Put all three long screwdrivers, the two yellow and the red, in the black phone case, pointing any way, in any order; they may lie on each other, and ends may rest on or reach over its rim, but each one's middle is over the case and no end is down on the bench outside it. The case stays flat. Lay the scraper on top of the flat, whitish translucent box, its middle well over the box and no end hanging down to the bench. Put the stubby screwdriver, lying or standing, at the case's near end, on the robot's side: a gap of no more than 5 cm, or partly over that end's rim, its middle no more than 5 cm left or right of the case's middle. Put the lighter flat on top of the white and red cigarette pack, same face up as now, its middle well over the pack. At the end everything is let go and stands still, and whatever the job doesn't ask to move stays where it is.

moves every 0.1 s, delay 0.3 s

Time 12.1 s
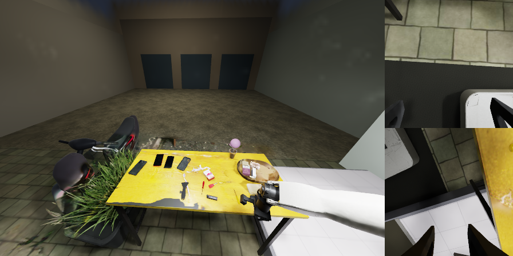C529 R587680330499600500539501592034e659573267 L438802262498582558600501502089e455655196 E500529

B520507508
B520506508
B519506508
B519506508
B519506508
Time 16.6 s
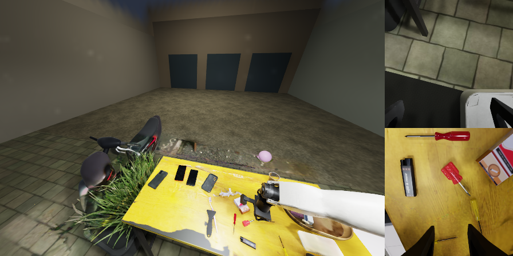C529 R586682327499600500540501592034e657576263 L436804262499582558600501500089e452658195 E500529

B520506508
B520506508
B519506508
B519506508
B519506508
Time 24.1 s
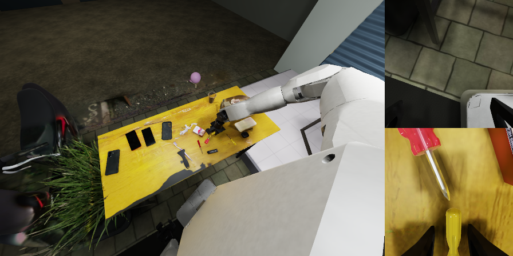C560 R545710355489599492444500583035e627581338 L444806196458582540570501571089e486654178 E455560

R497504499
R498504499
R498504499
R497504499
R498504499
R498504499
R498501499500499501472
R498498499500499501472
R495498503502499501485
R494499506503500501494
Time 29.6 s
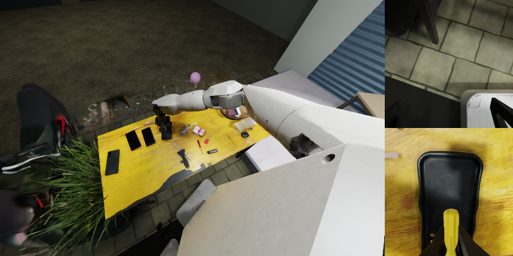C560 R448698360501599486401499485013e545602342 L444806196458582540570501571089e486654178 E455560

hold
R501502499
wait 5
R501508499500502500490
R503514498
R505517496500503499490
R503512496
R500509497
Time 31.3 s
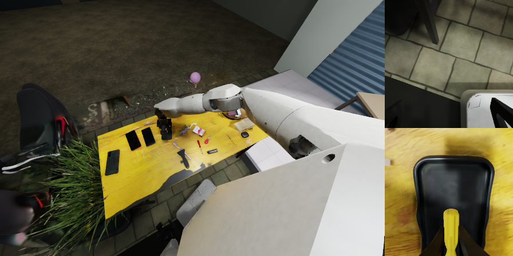C560 R450705359501599487401500488013e544605340 L444806196458582540570501571089e486654178 E455560

R500507498
R499503499
R499501500
hold
hold
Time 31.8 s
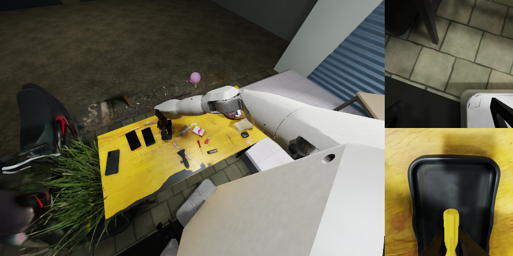C560 R450708358501599486401500488013e543606339 L444806196458582540570501571089e486654178 E455560

hold
R499500500500500500514
R499500500500500500509
R499501500500500500507
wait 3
R501486500
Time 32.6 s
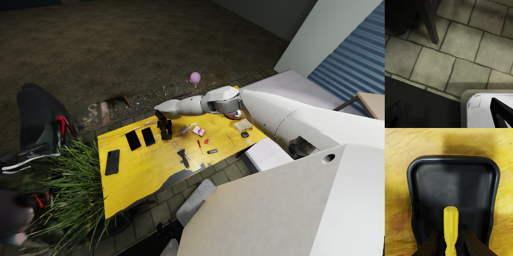C560 R449708358502599486401500488022e543606339 L444806196458582540570501571089e486654178 E455560

R503473499
R509466497499499501500
R515465503500499501500
R526476500501498500500
R533487494500498500500
R537495490500497500500
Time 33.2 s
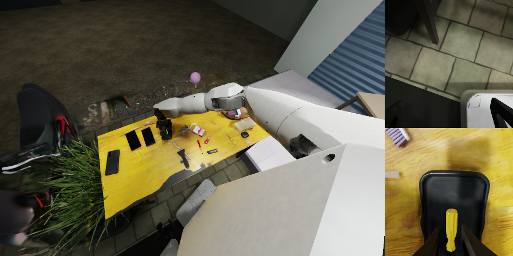C560 R451700355502599485401500486022e548603342 L444806196458582540570501571089e486654178 E455560

R540501489
R541503489500498499500
R540502488500497499500
R538501489
R537501489500498500500e537499499
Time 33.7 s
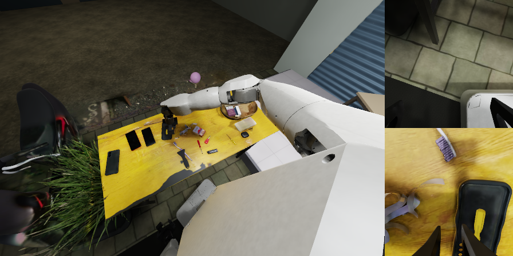C560 R465693352502599486402499482022e564598347 L444806196458582540570501571089e486654178 E455560

R538501489e537500498
R540503487499498499500
R541503487499497499500
R538501488
R538500488500498500500
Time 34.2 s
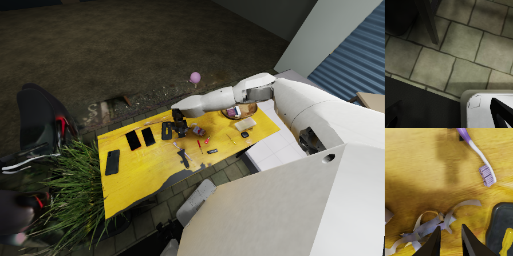C560 R481692346502599486403499477022e580596348 L444806196458582540570501571089e486654178 E455560

R538501488500498499500
R539502488500498499500
R534501489500498500500
R525500493
R520503495
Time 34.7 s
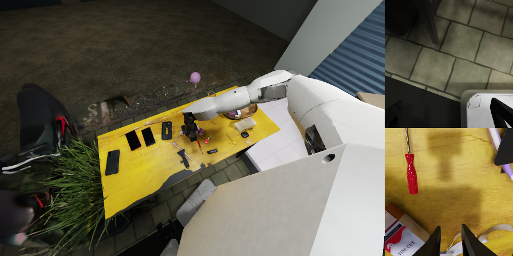C560 R498692339503599486404499472022e595593347 L444806196458582540570501571089e486654178 E455560

R517505495500499500500
R516505493
R515505493
R513504496500499499500e510503495
R509503498e508504496
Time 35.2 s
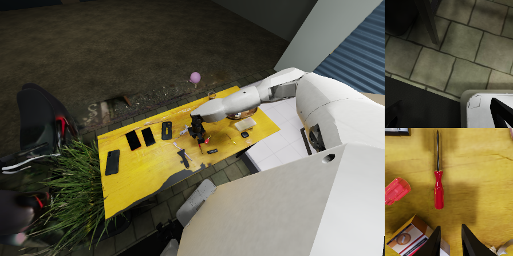C560 R508693336503599486404499470022e603590346 L444806196458582540570501571089e486654178 E455560

R506507497
R505509496
R503509499
R502509500
R501507500
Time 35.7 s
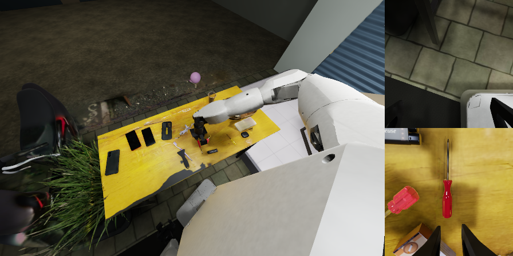C560 R512695335503599486405499469022e606590345 L444806196458582540570501571089e486654178 E455560

R501504498
R501502498
R501502499
R501502499
hold
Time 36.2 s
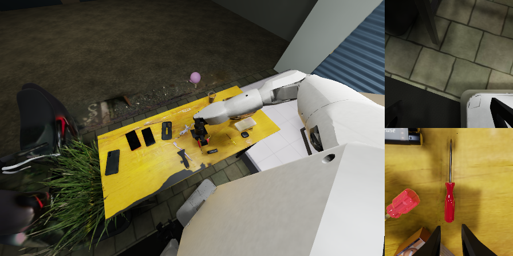C560 R513697335504599486405499469022e606591344 L444806196458582540570501571089e486654178 E455560

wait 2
R501509497501501500514
R502517495501502500514
R503521494500502500508
R503519495
R501514499
R499508501
R499506500
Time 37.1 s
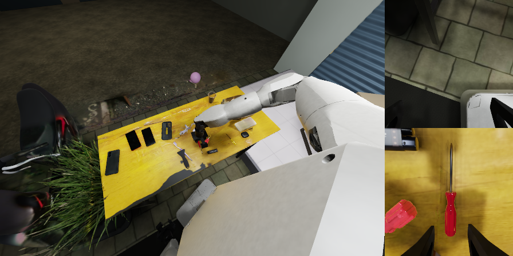C560 R514703333503599486404499471035e605593344 L444806196458582540570501571089e486654178 E455560

R499507500
R500509500
R500510500
R500509500
R500507500
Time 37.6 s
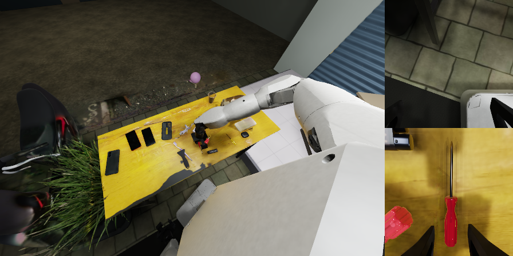C560 R513706333503599487404499471035e604595343 L444806196458582540570501571089e486654178 E455560

R500504500
R500502501
hold
hold
R499501501500500500472
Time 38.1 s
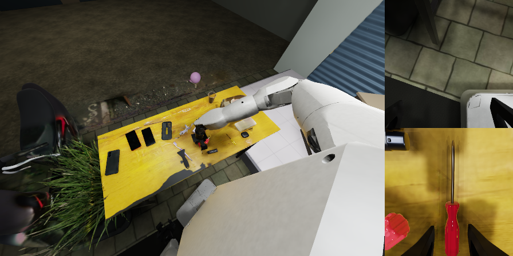C560 R514709333503599486404499471035e603597343 L444806196458582540570501571089e486654178 E455560

R499501500500500500472
R499500500500500500485
R499500500500500500494
R499501500500500500494
R500501500500500500494
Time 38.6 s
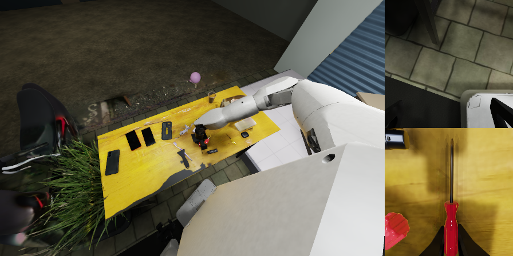C560 R514709333503599487404499471013e603596343 L444806196458582540570501571089e486654178 E455560

R499487500
R498473501
R492466503500501500490
R486465513501503501490
R477476517501503501490
R473486518
R470494517500502500490
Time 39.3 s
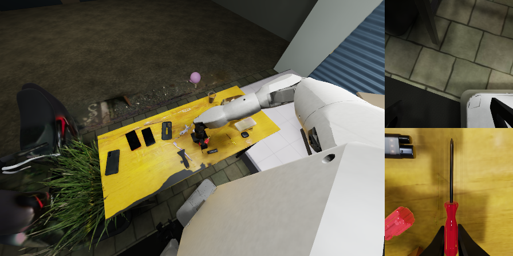C560 R512701332504599486404500471013e604594344 L444806196458582540570501571089e486654178 E455560

R466497516499502501490
R465498517499502501490
R466498518500502500490e473514500
R466499517500502500490e473515499
R466500514500502501490
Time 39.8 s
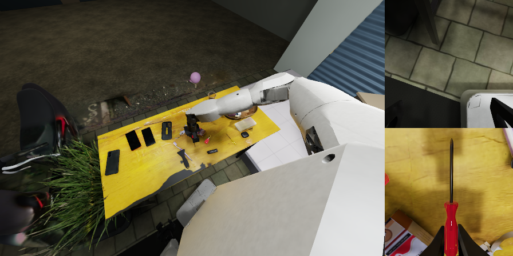C560 R499696341503599486403500475013e596595346 L444806196458582540570501571089e486654178 E455560

R470503513499502499490
R469501515499502499490
R466499517500502500490
R463495519501502502490
R464497518500502501490
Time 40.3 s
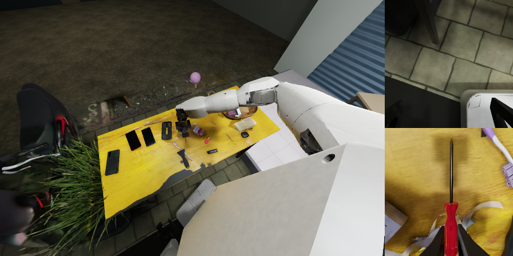C560 R484696349504599486402501479013e582600346 L444806196458582540570501571089e486654178 E455560

R467499517
R466499516500502500490
R465497516
R465497516500502501490
R465498517500503501490
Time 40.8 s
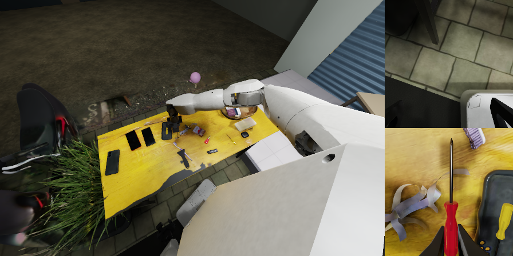C560 R469695359503599486402501482013e566603345 L444806196458582540570501571089e486654178 E455560

R466498516
R469498514499502500490
R477497509e473504491
R481500508
R485505507
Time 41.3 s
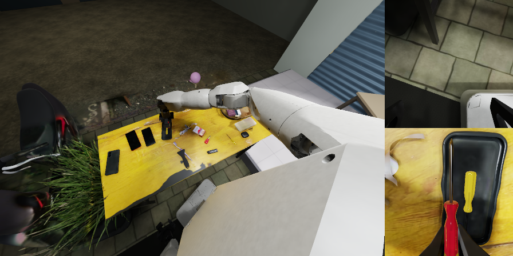C560 R454695367502599487401500486013e550604342 L444806196458582540570501571089e486654178 E455560

R490508508501501499490
R490505505
R490503503
R493503503
R496503503
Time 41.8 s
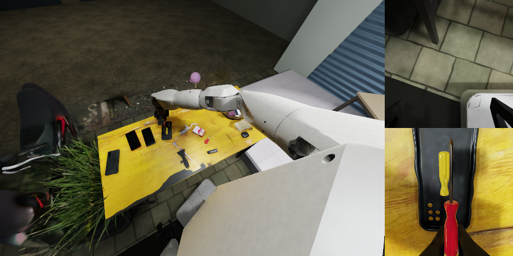C560 R445695371502599486401500488013e538604338 L444806196458582540570501571089e486654178 E455560

R499505502
R501508502
R501509501
R500506500
R500503499
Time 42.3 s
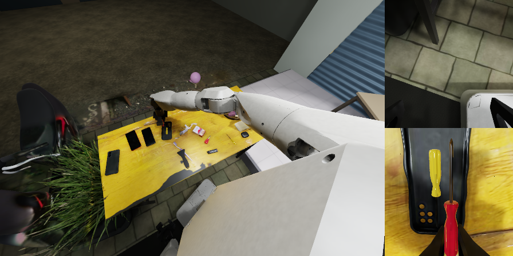C560 R443697372501599486401500488013e534605336 L444806196458582540570501571089e486654178 E455560

hold
hold
hold
hold
hold
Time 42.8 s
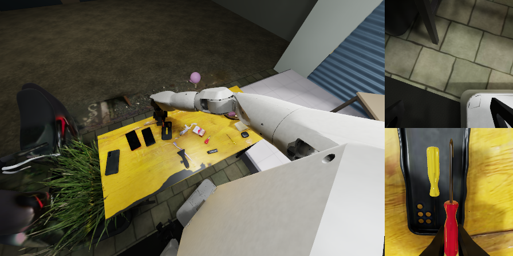C560 R443698372501599487401500488013e533605335 L444806196458582540570501571089e486654178 E455560

R501509499500502500490
R501514498
R502517497500502500490
R502513495
R501511496
R500509499
R500509500
R499509498
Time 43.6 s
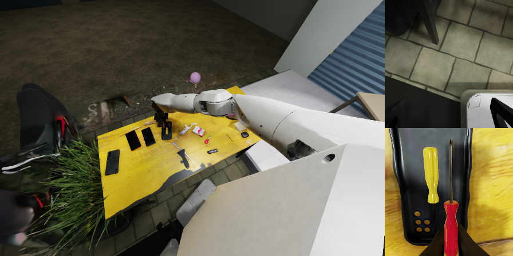C560 R443703372500599486401499489013e532607334 L444806196458582540570501571089e486654178 E455560

R500510498
R500510498
R500508498
R500504498
R500502498
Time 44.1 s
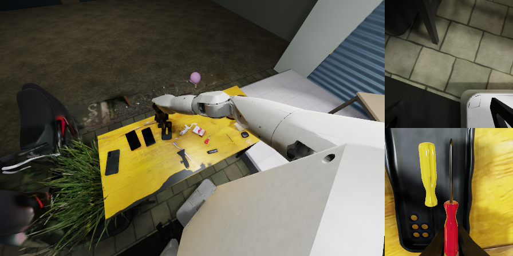C560 R443706372500599487401499490013e530608332 L444806196458582540570501571089e486654178 E455560

hold
hold
R501502500
hold
hold
R500501500500500500514
R500501500500500500509
R500501500500500500507
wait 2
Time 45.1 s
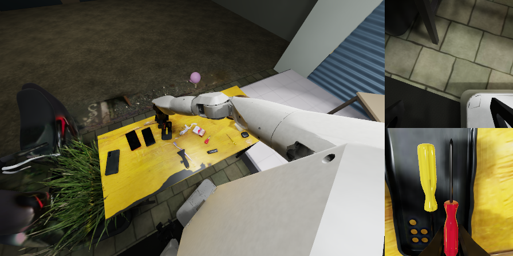C560 R443707372500599487401499490018e529608331 L444806196458582540570501571089e486654178 E455560

hold
R500486499
R501471497
R505465492499498501500
R513469492500497500500
R518479485501496500500
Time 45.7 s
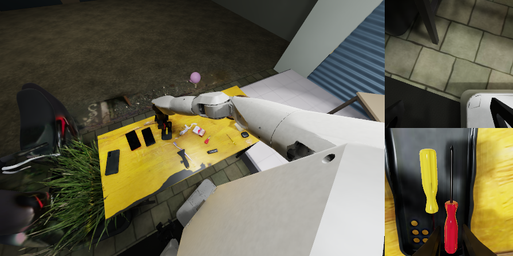C560 R443707371502599487401500489022e530608332 L444806196458582540570501571089e486654178 E455560

R519488475500495500500
R521495469499495500500
R524501467499495500500
R526504466499495499500
R526503469500495499500
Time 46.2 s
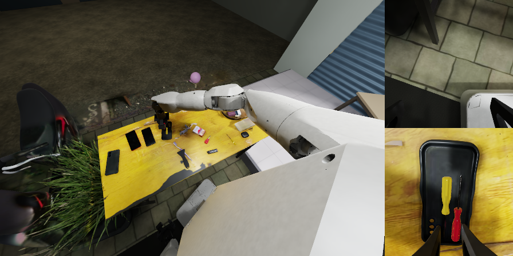C560 R448693361501599487402499483022e547605341 L444806196458582540570501571089e486654178 E455560

R523501471501496500500
R521499470500496500500
R522500470500495500500e525507499
R523501469500495500500e524507497
R524503467499496499500
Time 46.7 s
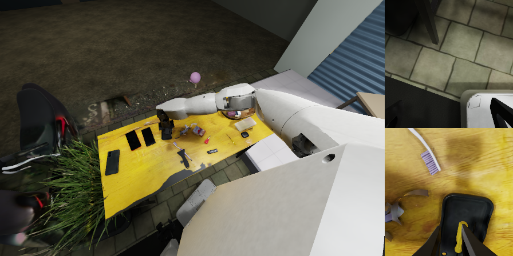C560 R458693345503599487403499475022e560606342 L444806196458582540570501571089e486654178 E455560

R525503467499496499500
R522501469500496500500
R521500469500495500500
R522500470500495499500
R522500469500495500500
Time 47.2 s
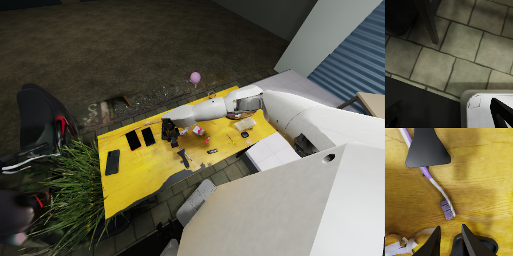C560 R469693329504599486406499467022e570608342 L444806196458582540570501571089e486654178 E455560

R522500469500496500500
R520501472500496500500
R514501481
R511503485500498500500
R509504488500498500500
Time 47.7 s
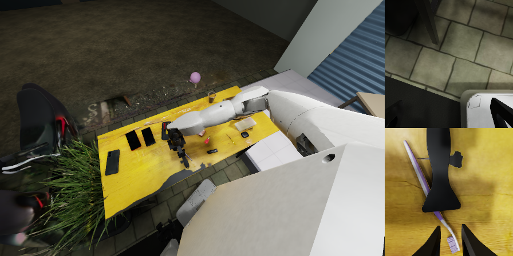C560 R478693313505599487409499459022e577608341 L444806196458582540570501571089e486654178 E455560

R509505488
R508505488500498499500
R507504491
R504502494e505505496
R502504497e504506496
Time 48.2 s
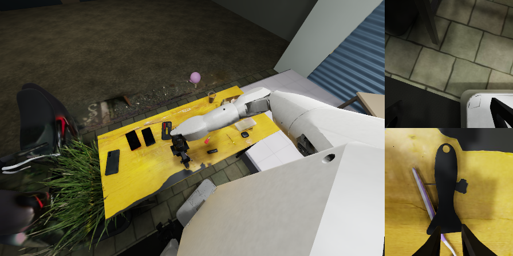C560 R483694306506599487410499456022e580609340 L444806196458582540570501571089e486654178 E455560

R502508498
R502509499
R501509500
R499506500
R499504499
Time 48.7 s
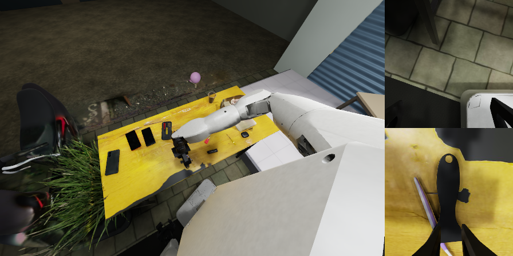C560 R485696304506599487411500455022e582611339 L444806196458582540570501571089e486654178 E455560

R499502499
hold
hold
R504503492500500500524
R507504485500501501524
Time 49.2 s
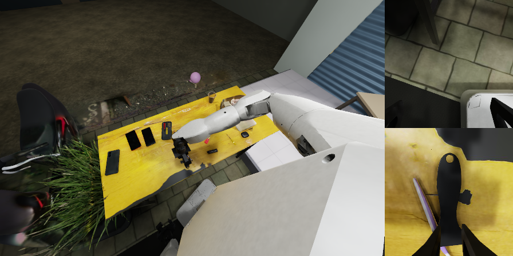C560 R485697304506599487410500455022e582611339 L444806196458582540570501571089e486654178 E455560

R511506479500501500514
R513505477
R510509482499501500500
R508512486
R505516492
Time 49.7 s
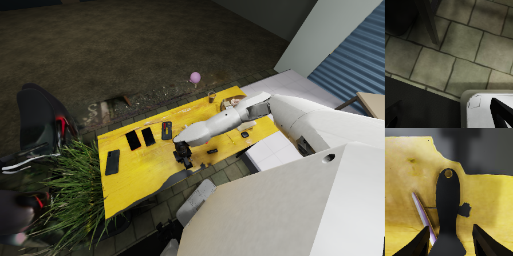C560 R487699299506599488410500456045e583613338 L444806196458582540570501571089e486654178 E455560

R503516496
R500514499
R499508500
R499507500
R500507500
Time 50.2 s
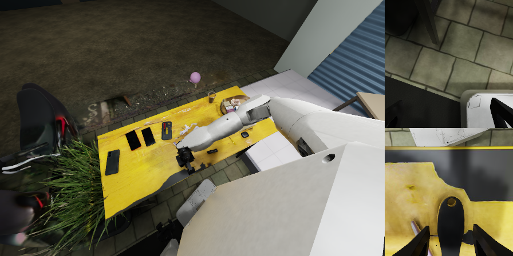C560 R491705294506599487410499457045e584615335 L444806196458582540570501571089e486654178 E455560

R500509500
R501509499
R500509500
R500507500
R500504500
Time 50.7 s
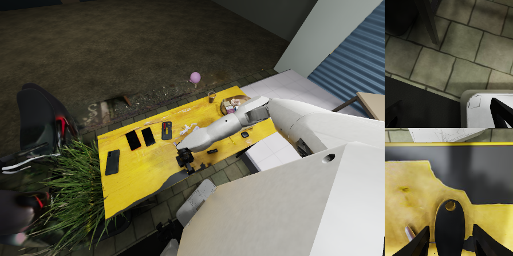C560 R490708294505599487410499457045e584616335 L444806196458582540570501571089e486654178 E455560

R500503500
R500503500
R500503500
R500503500
R500503499
R500503500
R500503500
R500501500500501500477
R500500500500501500477
R498500498500500501488
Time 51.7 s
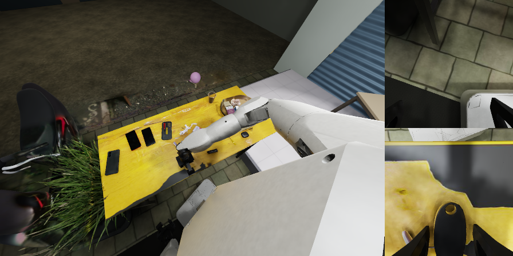C560 R490710294505599487410499457045e583617334 L444806196458582540570501571089e486654178 E455560

R499500499500500501491
R499500499500500500491
R499501500500500500491
R500487500500502500490
R501474500
R503464502500506501490
R507463509501510500490
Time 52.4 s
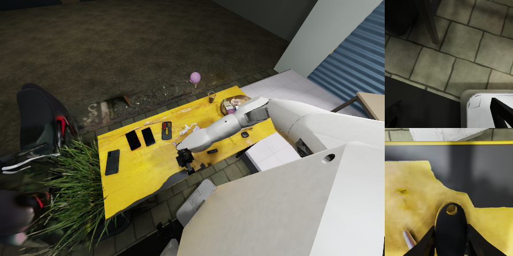C560 R490710294506599487410500457032e584617334 L444806196458582540570501571089e486654178 E455560

R515467516501510500490
R521473517500509500490
R529484519500512499490
R532492521500516499490
R534497522500515499490
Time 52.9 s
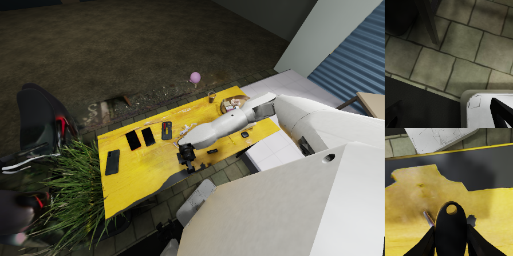C560 R493694295503599486405499468032e590611337 L444806196458582540570501571089e486654178 E455560

R538501520499512498490
R538501521500512498490
R536500523500512499490
R536500522500511499490
R538501522500512498490
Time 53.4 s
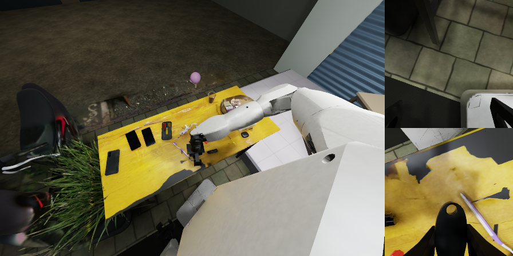C560 R507690305500599486400499491032e606602338 L444806196458582540570501571089e486654178 E455560

R537500521500512498490
R536499522500511499490
R536499522500511499490e530477493
R537500522500512499490e528476492
R539502519499512499490
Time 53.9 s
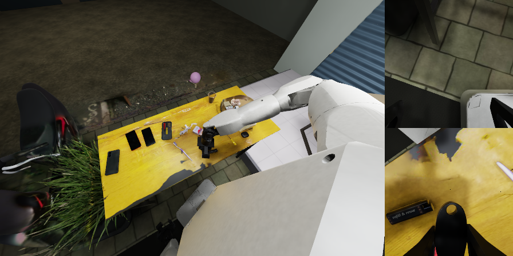C560 R520690314498599486400499509032e620592338 L444806196458582540570501571089e486654178 E455560

R543503518499512497490
R538500523500512498490
R535499524500511499490
R536500524500511499490
R538500524500512498490
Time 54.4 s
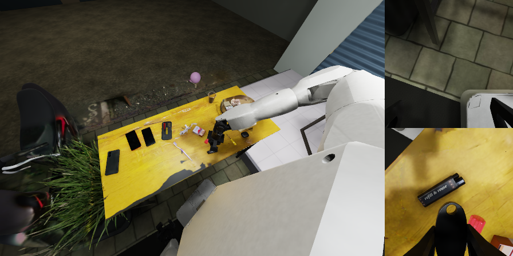C560 R537690324494599486405498530032e633579334 L444806196458582540570501571089e486654178 E455560

R538500523500512498490
R537500524501512498490
R537500523500511499490
R537500522500511499490
R537500523500512498490
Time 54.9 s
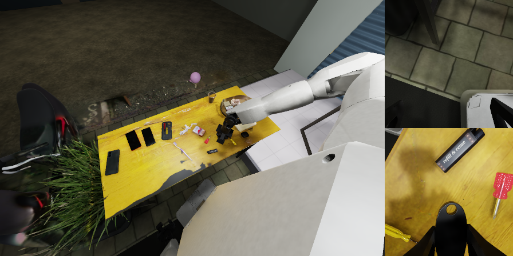C560 R552690335491599487412498548032e640567332 L444806196458582540570501571089e486654178 E455560

R536499523500512498490
R535499522500511499490
R536499523500511499490
R537500523500512499490
R536499523500512499490
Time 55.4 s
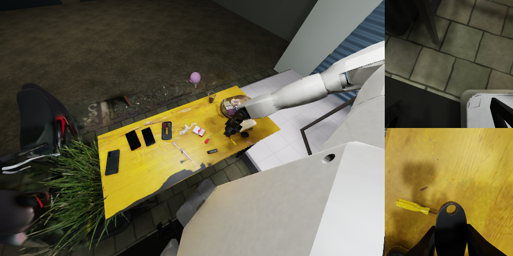C560 R568690345490599489423499564032e645557330 L444806196458582540570501571089e486654178 E455560

R535499522500512499490
R535499523500511499490
R535499523501511500490
R535499523501512500490
R535498521500512499490
